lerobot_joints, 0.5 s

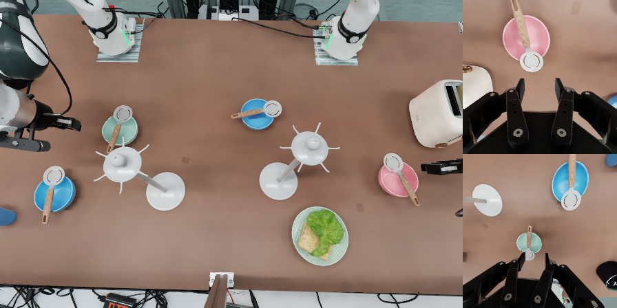R joints 1 8 3 -113 2 108 10, 521 -476 246, -23 1 -97, -11 -99 1, 50. L joints 9 33 1 -77 -3 93 1, 631 620 250, -27 -8 -96, 18 -98 4, 50. Camera 836 31 931, -32 0 -95, -2 100 0
{"right_j1.pos": 1.3, "right_j2.pos": 7.9, "right_j3.pos": 2.9, "right_j4.pos": -112.8, "right_j5.pos": 1.7, "right_j6.pos": 108.3, "right_j7.pos": 10.2, "right_grip.pos": 56, "left_j1.pos": 8.8, "left_j2.pos": 32.6, "left_j3.pos": 1.5, "left_j4.pos": -76.5, "left_j5.pos": -3.2, "left_j6.pos": 93.1, "left_j7.pos": 0.7, "left_grip.pos": 56}

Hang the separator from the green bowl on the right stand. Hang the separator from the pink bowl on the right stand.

{"right_j1.pos": 2.9, "right_j2.pos": 13.0, "right_j3.pos": 4.3, "right_j4.pos": -116.7, "right_j5.pos": 4.7, "right_j6.pos": 114.1, "right_j7.pos": 14.8, "right_grip.pos": 56, "left_j1.pos": 11.2, "left_j2.pos": 47.1, "left_j3.pos": 2.3, "left_j4.pos": -61.3, "left_j5.pos": -4.6, "left_j6.pos": 90.4, "left_j7.pos": -2.9, "left_grip.pos": 57}
